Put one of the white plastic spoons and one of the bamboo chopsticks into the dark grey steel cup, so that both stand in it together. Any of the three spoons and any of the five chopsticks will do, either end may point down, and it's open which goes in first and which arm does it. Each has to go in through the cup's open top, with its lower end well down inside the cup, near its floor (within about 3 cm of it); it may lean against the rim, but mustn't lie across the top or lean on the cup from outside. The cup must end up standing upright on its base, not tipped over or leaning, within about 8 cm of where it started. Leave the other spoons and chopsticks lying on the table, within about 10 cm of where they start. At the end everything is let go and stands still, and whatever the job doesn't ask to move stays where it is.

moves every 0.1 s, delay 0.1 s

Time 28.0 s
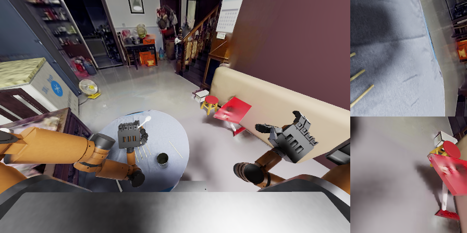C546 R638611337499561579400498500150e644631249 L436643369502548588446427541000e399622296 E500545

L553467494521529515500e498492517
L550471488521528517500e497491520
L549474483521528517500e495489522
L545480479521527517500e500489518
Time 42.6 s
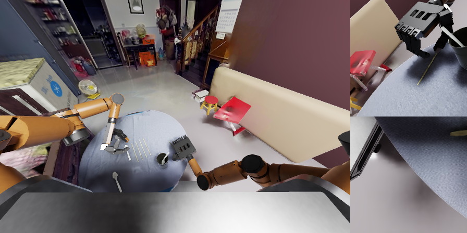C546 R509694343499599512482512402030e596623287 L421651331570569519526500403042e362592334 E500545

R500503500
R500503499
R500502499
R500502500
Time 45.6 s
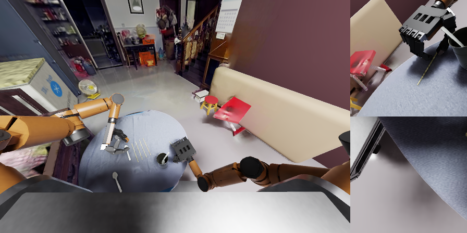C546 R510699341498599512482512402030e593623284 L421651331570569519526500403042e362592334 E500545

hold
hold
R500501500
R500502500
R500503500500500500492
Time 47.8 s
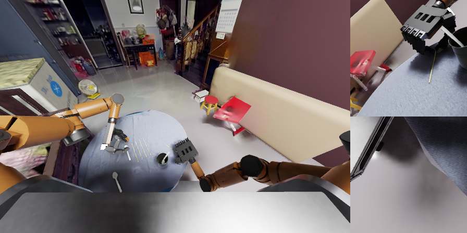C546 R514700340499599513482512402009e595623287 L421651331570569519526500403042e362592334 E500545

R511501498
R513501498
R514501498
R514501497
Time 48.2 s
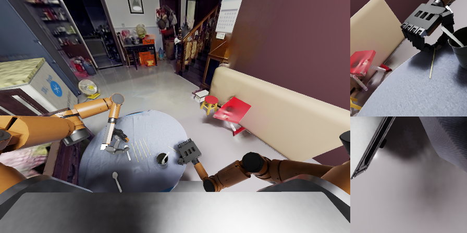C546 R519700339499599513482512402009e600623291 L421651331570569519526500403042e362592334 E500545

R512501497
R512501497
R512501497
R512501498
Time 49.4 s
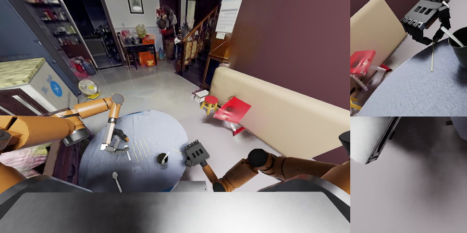C546 R532700335499599512482512402009e610625296 L421651331570569519526500403042e362592334 E500545

R505501499
R504501499
R504501499
R504500499
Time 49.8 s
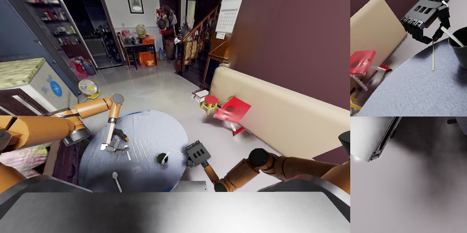C546 R534701335499599512482512402009e612625296 L421651331570569519526500403042e362592334 E500545

R503500499
R503501500
R503501500
R502501499
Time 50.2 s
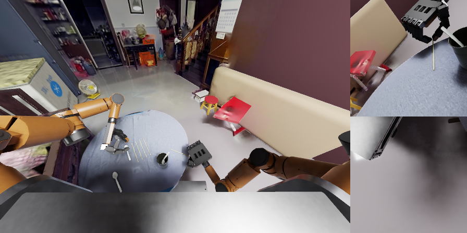C546 R535700334499599512482512402009e613625297 L421651331570569519526500403042e362592334 E500545

R502501499
R503501500
R503501500
R502501499
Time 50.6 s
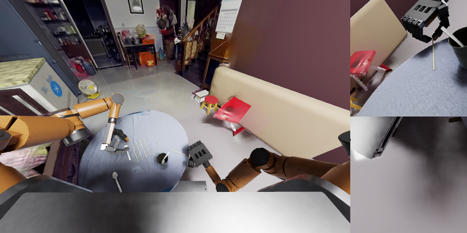C546 R536700334499599512482512402009e614625297 L421651331570569519526500403042e362592334 E500545

R501500499
hold
R500498501500500500517
R500497501500500500517
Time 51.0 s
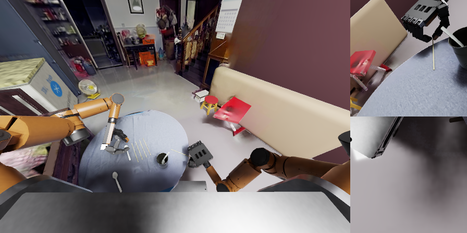C546 R537700334499599512482512402015e614625297 L421651331570569519526500403042e362592334 E500545

hold
hold
hold
hold
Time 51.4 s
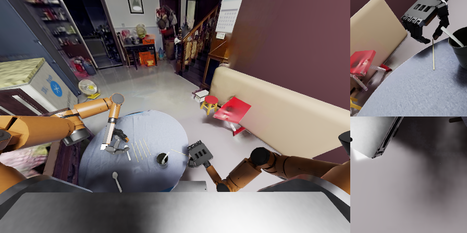C546 R537700334499599512482512402026e614625297 L421651331570569519526500403042e362592334 E500545

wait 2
R498500500
R497501501
R498501501
R498501500
hold
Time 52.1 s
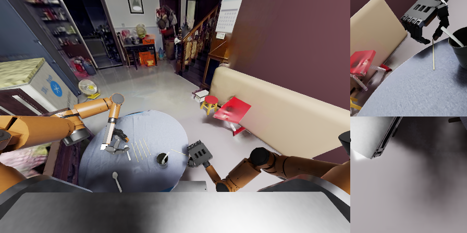C546 R536700334499599512482512402026e614625297 L421651331570569519526500403042e362592334 E500545

R499501500
R498501500
R498501500
R498501500
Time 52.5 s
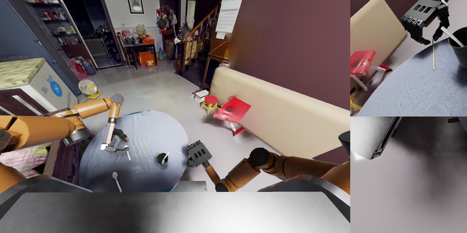C546 R535700335499599513482512402026e613625297 L421651331570569519526500403042e362592334 E500545

R498501500
R499502500
R499502500
R499502500
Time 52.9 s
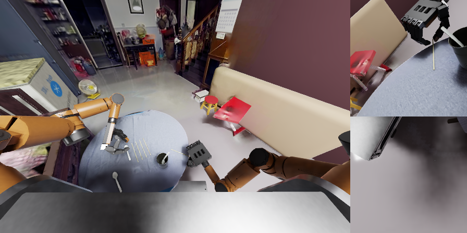C546 R535700335499599513482512402026e612625296 L421651331570569519526500403042e362592334 E500545

R499503500
R499502500
R499502500
R500502500
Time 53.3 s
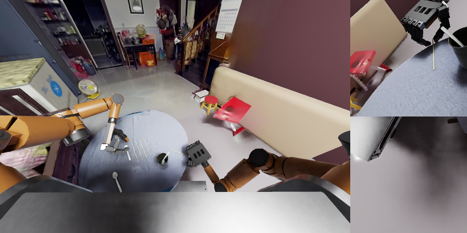C546 R534701335499599513482512402026e612625296 L421651331570569519526500403042e362592334 E500545

R500500500
hold
R501500500
hold
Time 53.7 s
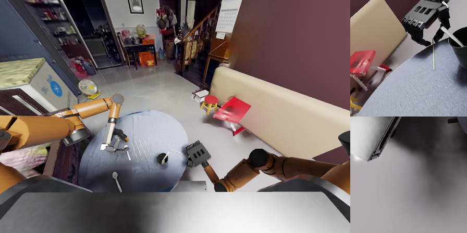C546 R534701335499599512482512402026e612625296 L421651331570569519526500403042e362592334 E500545

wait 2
R501501500
R501502500
R501502500500500500492
R501501500500500500492
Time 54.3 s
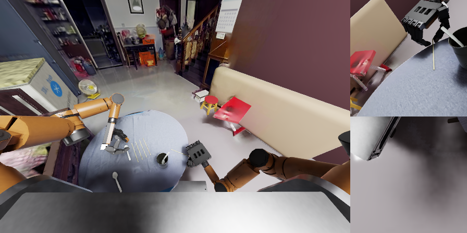C546 R535702335499599513482512402022e612625296 L421651331570569519526500403042e362592334 E500545

hold
hold
hold
R500500500500500500491
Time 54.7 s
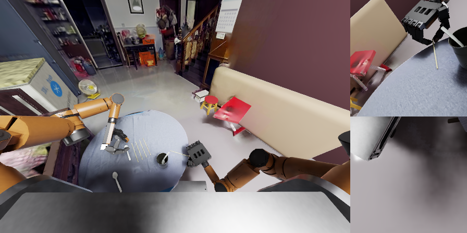C546 R535702335499599512482512402018e612625296 L421651331570569519526500403042e362592334 E500545

R500500500500500500491
hold
hold
hold
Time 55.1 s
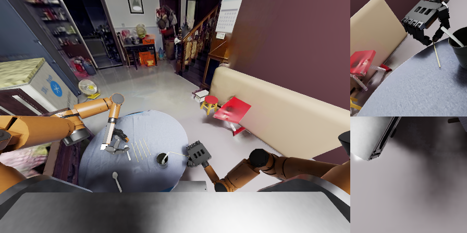C546 R535702335499599512482512402005e612625296 L421651331570569519526500403042e362592334 E500545

R500501500500500500496
hold
hold
hold
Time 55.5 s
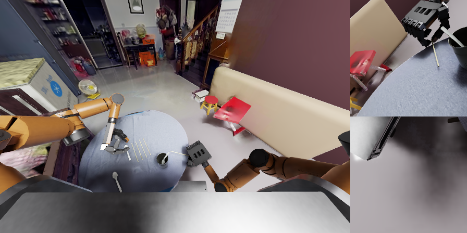C546 R535702335499599513482512402000e612625296 L421651331570569519526500403042e362592334 E500545

hold
R500490500
R500479500
R500467501
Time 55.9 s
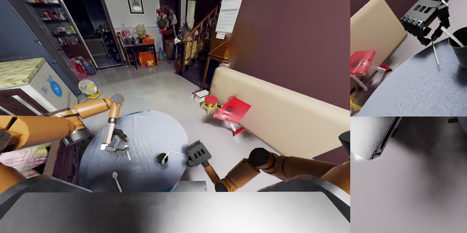C546 R535699335499599512482512402000e613624298 L421651331570569519526500403042e362592334 E500545

R500458501
R500475502
R500495501
hold
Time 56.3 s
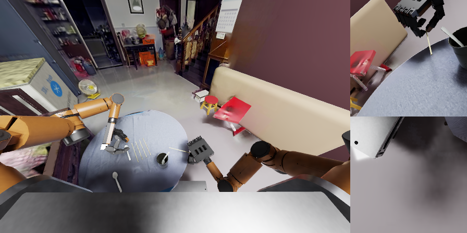C546 R535687335499599512482512402000e616621304 L421651331570569519526500403042e362592334 E500545

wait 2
R499500502e500500500
R497499506498503503500e499499501
R496498511494506506500e497498503
R494496515492508508500e497496505
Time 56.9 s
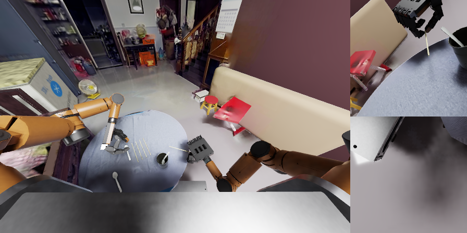C546 R534686337496599509478508403000e616621305 L421651331570569519526500403042e362592334 E500545

R491494519490511511500e495496505
R489492521488513514500e494495505
R488490524486516517500e494494507
R486488526484518520500e493493507
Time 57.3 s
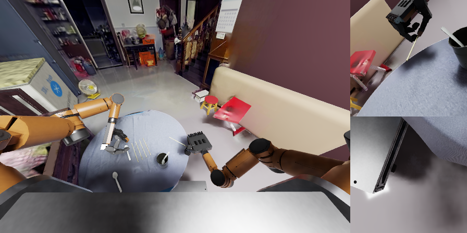C546 R530683345477597494461485409000e614618307 L421651331570569519526500403042e362592334 E500545

R484485526482519523500e494492508
R483483525481520525500e493492508
R481480524480522527500e492491508
R480478523479524529500e492491508
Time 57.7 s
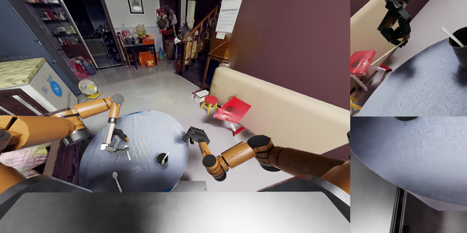C546 R523677357439577482449444435000e611615311 L421651331570569519526500403042e362592334 E500545

R479475522478525530500e492491508
R479473519476525531500e493490508
R478471516476525532500e494491508
R478470513475526532500e493491508
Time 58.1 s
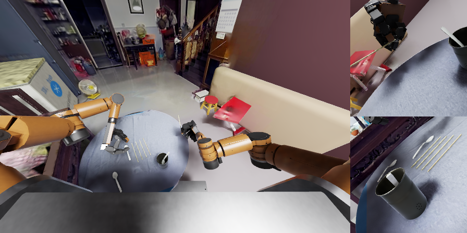C546 R514666366406532493469407481000e608610314 L421651331570569519526500403042e362592334 E500545

R478469509473526531500e493491507
R478468506472525530500e493492506
R478469501471524529500e494492506
R479469497471523527500e494492506
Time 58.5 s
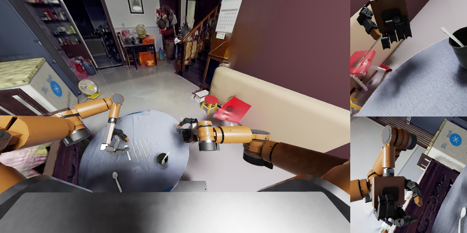C546 R504653369405490530519405526000e605607317 L421651331570569519526500403042e362592334 E500545

R479468493470521525500e494493505
R479468489470518523500e493493504
R479468486470516520500e494494504
R480469483471514518500e493494504
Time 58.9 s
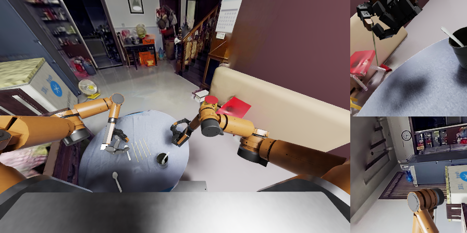C546 R495639365427482566562440551000e603604319 L421651331570569519526500403042e362592334 E500545

R482469482473512516500e495496503
R484470481475509514500e495496502
R486472482478506512500e496497502
R489475484482504509500e496497502
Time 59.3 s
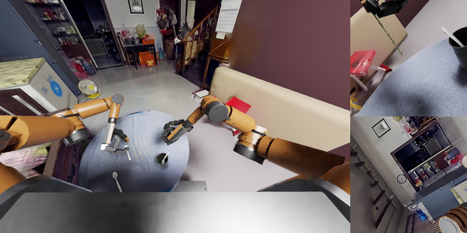C546 R488626357443498582581480555000e600601321 L421651331570569519526500403042e362592334 E500545

R492479487485504507500e497498501
R494485490489502505500e498499501
R496492494495501503500e499499501
R498497498e500500500
